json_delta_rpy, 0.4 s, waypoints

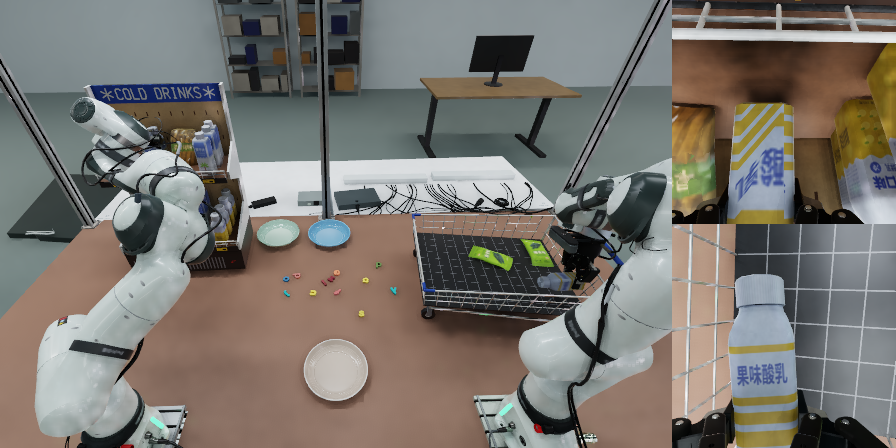R 336 -786 192, -20 6 -98, 97 -8 -21, 47. L 771 633 500, 76 3 -64, -3 100 2, 46. Camera -361 8 996, 79 -3 -61, -4 -100 0

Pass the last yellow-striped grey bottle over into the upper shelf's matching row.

{"right": {"position": {"x": 34.7, "y": 114.5, "z": 108.3}, "rotation": {"roll": 12.8, "pitch": -0.1, "yaw": -1.0}, "grip": 0.08}, "left": {"position": {"x": 1.6, "y": 2.5, "z": -2.0}, "rotation": {"roll": 0.4, "pitch": 0.9, "yaw": 0.0}, "grip": 0.07}}
